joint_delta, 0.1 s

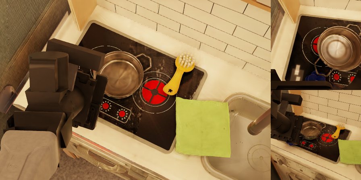R joints 25 67 25 -13 10 13, 229 84 19, 59 8 -80, 14 -99 0, 53. Camera 75 -113 766, 29 15 -94, 44 -90 0

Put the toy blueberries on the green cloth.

R500500500500500500498
